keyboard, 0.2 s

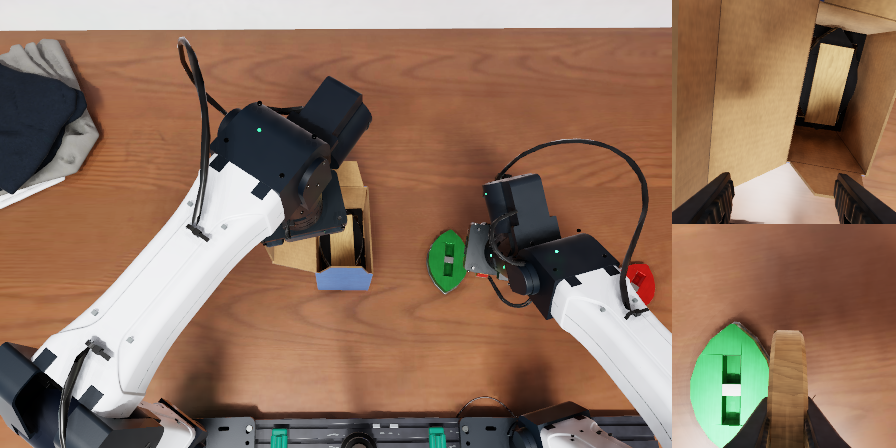R 234 699 221, 7 91 41, 99 -1 -14, 16. L -42 583 214, 1 99 14, 98 -4 21, 48. Camera 795, 0 94 34, 100 0 0

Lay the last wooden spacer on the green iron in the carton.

R> x16 L> a26 r15 s9 q5
